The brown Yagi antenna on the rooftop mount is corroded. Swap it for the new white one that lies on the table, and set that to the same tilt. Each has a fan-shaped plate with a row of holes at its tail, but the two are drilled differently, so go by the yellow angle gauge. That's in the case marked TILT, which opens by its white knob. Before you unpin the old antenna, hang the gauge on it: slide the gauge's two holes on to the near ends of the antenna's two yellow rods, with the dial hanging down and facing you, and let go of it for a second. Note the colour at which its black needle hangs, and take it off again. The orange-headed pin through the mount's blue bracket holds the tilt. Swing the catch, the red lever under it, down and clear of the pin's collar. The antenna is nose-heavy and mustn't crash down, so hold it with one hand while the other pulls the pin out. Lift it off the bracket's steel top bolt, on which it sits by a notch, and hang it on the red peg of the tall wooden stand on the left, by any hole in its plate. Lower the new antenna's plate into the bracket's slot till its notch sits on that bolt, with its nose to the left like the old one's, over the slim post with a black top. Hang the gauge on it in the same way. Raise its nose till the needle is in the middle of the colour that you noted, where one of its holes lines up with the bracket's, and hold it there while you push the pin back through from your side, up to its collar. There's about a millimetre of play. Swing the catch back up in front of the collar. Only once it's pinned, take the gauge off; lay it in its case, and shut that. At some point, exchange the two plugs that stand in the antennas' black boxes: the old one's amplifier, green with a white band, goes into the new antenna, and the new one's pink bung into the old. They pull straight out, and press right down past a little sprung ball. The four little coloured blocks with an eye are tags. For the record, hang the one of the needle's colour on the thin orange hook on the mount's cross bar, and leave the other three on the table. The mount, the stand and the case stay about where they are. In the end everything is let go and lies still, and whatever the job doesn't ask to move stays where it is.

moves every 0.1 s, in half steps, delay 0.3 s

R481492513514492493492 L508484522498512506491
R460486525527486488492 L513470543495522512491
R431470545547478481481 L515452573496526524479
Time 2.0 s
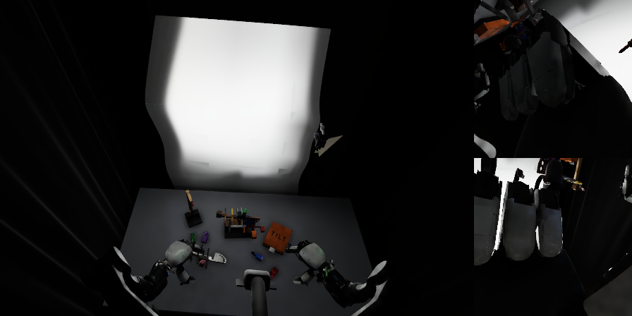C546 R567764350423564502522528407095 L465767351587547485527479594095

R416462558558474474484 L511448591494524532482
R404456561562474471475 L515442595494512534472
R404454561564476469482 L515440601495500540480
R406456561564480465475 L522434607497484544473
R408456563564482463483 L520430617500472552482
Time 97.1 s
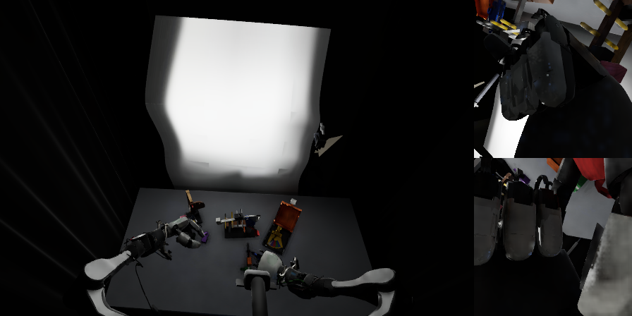C546 R543779351487599508584516449022 L469748369598487488517546587044

R481498515520426501490
R479496514516422497490
R477492514514422495490
R475490514511424489490
R473490512507424483490
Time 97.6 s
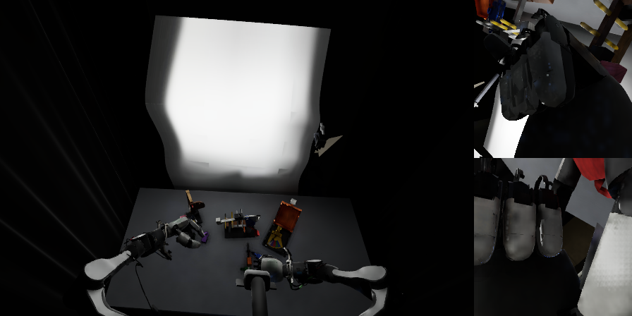C546 R538780350478597509597521510022 L469748369598487488517546587044

R469490508505428480490
R464490507500432476490
R466490504499450480490
R468490504501466488490
R480494501500484496490
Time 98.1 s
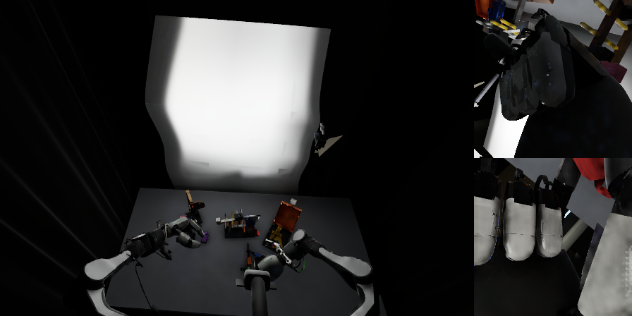C546 R536780350492600501574505567022 L469748369598487488517546587044

R490498501500494498490
hold
hold
hold
hold
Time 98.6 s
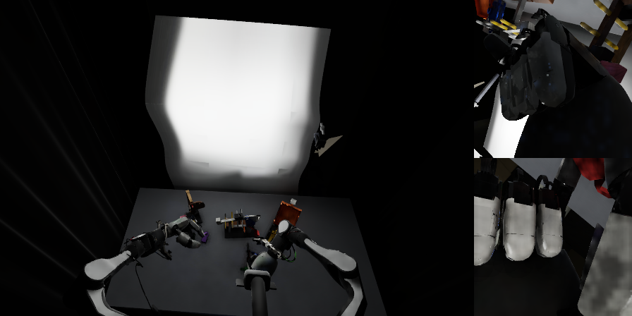C546 R531779350500600500559500581022 L469748369598487488517546587044

hold
R502510500
R502524500
R502530500500502500490
R500532498498504498490
R500528498
R498526498
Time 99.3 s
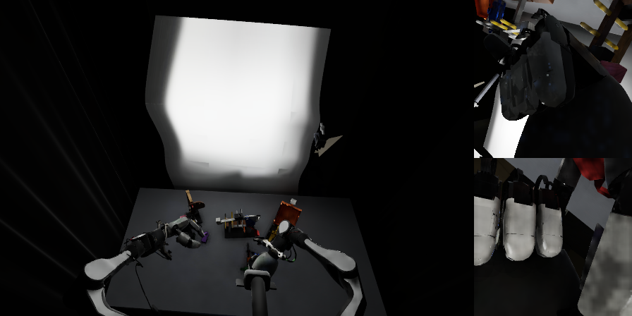C546 R532781351500600501559499581022 L469748369598487488517546587044

R498516498
R496506498
hold
hold
hold
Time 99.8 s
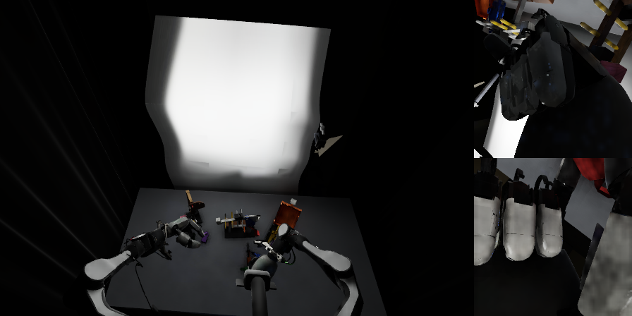C546 R532786350501600500560499580022 L469748369598487488517546587044

R498500500500500500519
R498500500500500500519
R500500500500500500515
R500502500502500500510
R502502502502500500507
R502502504502500500506
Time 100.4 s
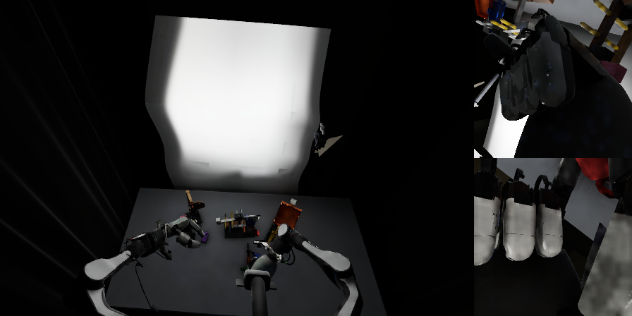C546 R532786350501600499561500580027 L469748369598487488517546587044

R500502504502502500505
R500500502502500500505
R502476502502500500505
R502452502500500500505
R502444498495518510506
R502448494490534523505
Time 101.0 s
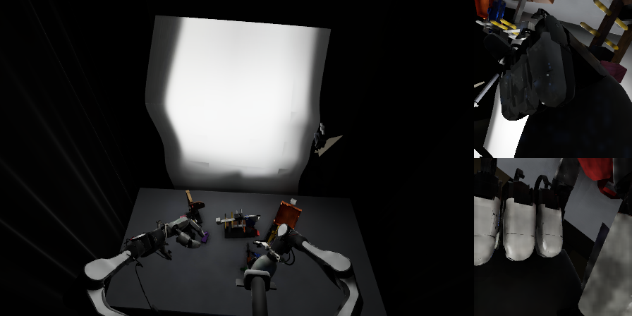C546 R531786350501600500560499580031 L469748369598487488517546587044

R514468493484554529506
R528484494480566530506
R532492494474572528506
R529496490470572526506
R523498486466572525506
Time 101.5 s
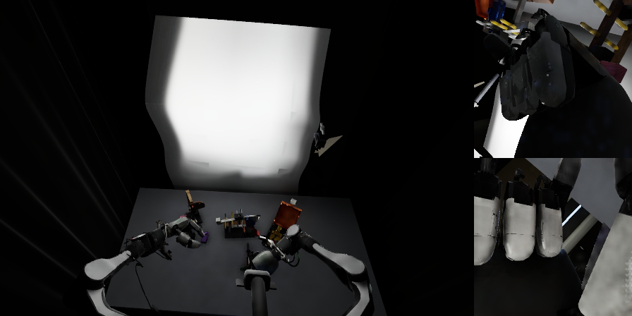C546 R530775352479598496581520555032 L469748369598487488517546587044

R517500485462570525506
R513502483460570523506
R509504483460568523506
R507504481458568523506
R503504480458568523506
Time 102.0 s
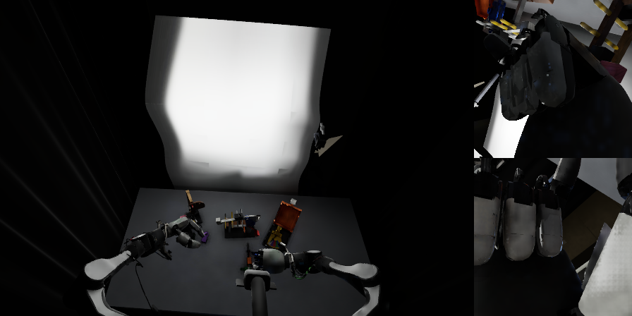C546 R534774352455589493589545496034 L469748369598487488517546587044

R497504480458568525506
R490502479460568527506
R491502481460568527506
R489500483462570527505
R487500485464570527505
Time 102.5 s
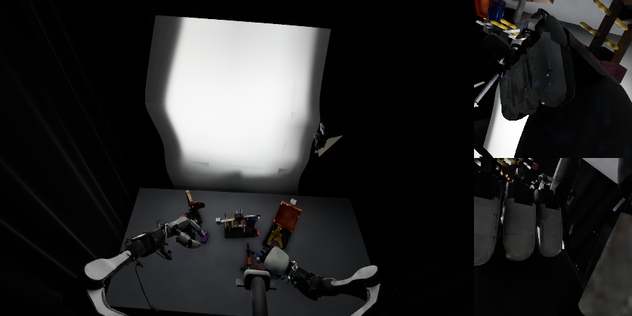C546 R537776352436577500558547433035 L469748369598487488517546587044

R485500485464570527505
R485502487464570525505
R487502487463572521505
R489504487465570517505
R487502489469566512505
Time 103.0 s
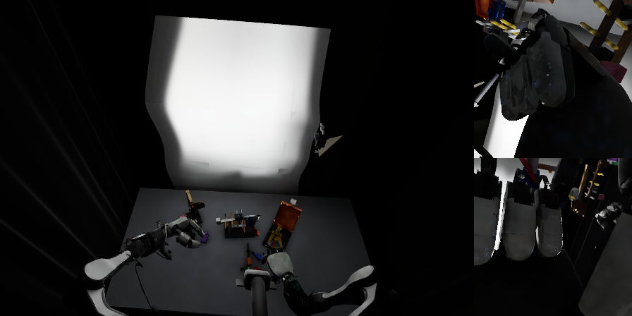C546 R538779350430568520497526403036 L469748369598487488517546587044

R487500491476550508505
R487498493484534505505
R492496497494516502505
R496496498500506500505
R500498500500504500505
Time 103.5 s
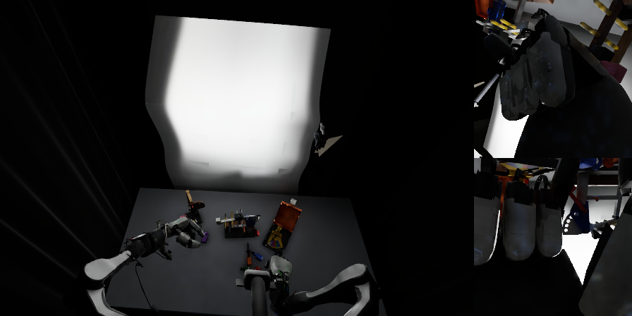C546 R538781347439570537447498415036 L469748369598487488517546587044

R502498500500502500505
R502498500500502500505
R504498500500502498505
R504498500500502500505
R502498502502502500505
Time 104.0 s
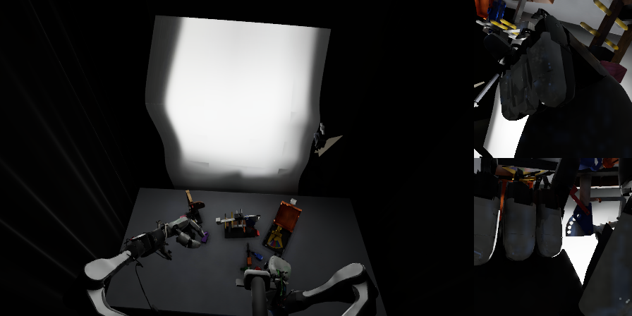C546 R537781347440570538443496418036 L469748369598487488517546587044

hold
hold
hold
hold
R494512504
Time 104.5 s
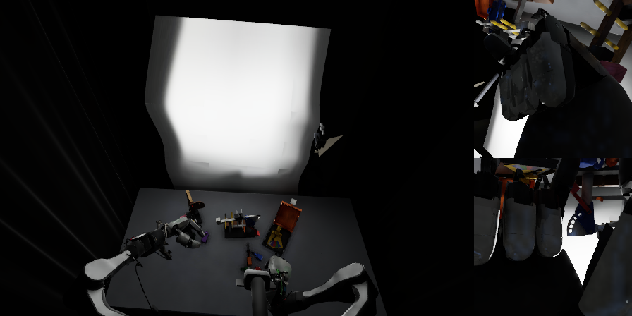C546 R538781347441570539442497418036 L469748369598487488517546587044

R489524511500498502500
R479528516
R475526518502498502500
R477522514
R481522509500500500500
R488514505498500500473
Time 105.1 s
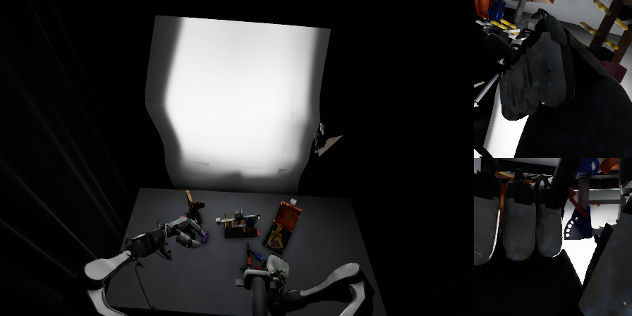C546 R535784349440570539443497418036 L469748369598487488517546587044

R494506502500500500473
R498506500498500500480
R502504502500500498493
R502502502500500498493
R502502500500500498493
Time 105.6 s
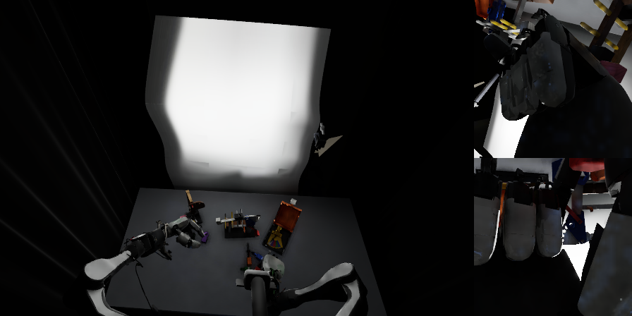C546 R532786351439569539443497418022 L469748369598487488517546587044

hold
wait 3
R502482502502498498490
R502460506504494496490
R494446527521478478490
R486438551537464463490
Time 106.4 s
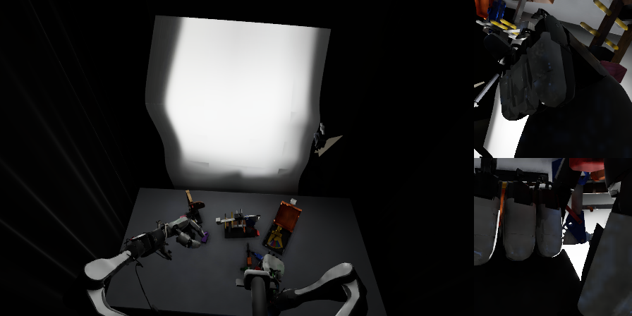C546 R532786351440569539444498417022 L469748369598487488517546587044

R472452560545460455490
R466472557545462451490
R456488551536456449490
R453498545528452448490
R461498545524448446490
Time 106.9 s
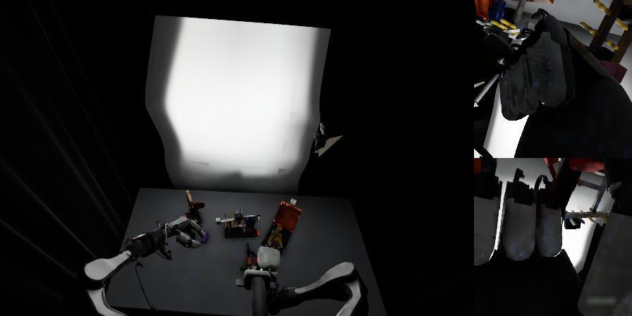C546 R531776360453577543469532410022 L469748369598487488517546587044

R471494548522446446490
R477496542518446445490
R487496539518448441490
R485494537520450440490
R482494535522450440490
